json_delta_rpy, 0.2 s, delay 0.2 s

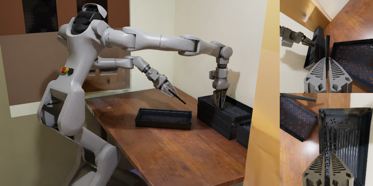R 552 -500 152, 0 -2 -100, 89 -45 1, 19. L 496 -226 168, 11 -83 -55, -56 41 -72, 11. Base. Camera -1151 -1239 888, 74 58 -34, 62 -78 0

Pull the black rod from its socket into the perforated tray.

{"right": {"position": {"x": 0.4, "y": 0.0, "z": 0.0}}, "left": {"position": {"x": -8.3, "y": 8.7, "z": -7.3}, "rotation": {"roll": 3.4, "pitch": -5.0, "yaw": -5.7}, "grip": 0.00}}
